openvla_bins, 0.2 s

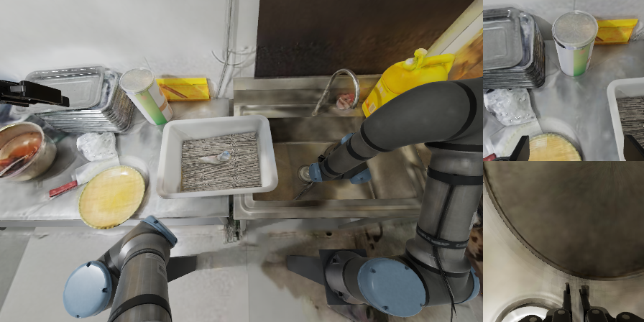R 445 51 1038, 1 42 91, 65 68 -32, 11. L -429 -130 426, 0 -7 100, 100 1 0, 88. Camera 757, -1 -42 -91

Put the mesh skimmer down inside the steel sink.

127 129 130 128 128 128 73 128 128 128 128 128 128 255
